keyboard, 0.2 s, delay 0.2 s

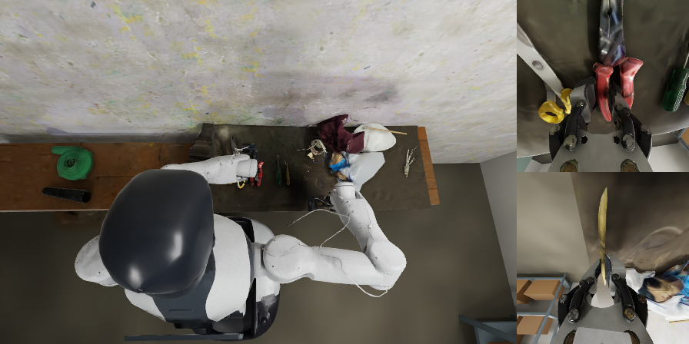R 346 1206 141, 0 100 0, -2 0 100, 6. L -33 1225 316, 11 97 21, 99 -8 -13, 21. Camera 1242, 0 97 24, 100 0 0

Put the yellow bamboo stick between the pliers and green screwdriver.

R> a24 r6 w16 e7 x6 L> r1 w1 z15
